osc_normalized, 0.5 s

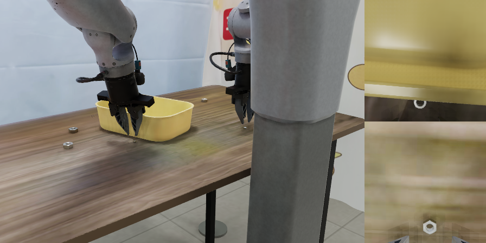R 245 -175 28, -1 0 -100, 3 -100 0, 23. L 349 119 30, 8 -20 -98, -93 -37 0, 22. Camera -381 589 337, 72 -62 -31, -65 -76 0

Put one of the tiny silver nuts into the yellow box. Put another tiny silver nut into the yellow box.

[0.011, 0.000, -0.035, 0.000, -0.003, 0.008, 0.44, 0.017, -0.042, -0.032, 0.003, -0.001, 0.005, 0.44]
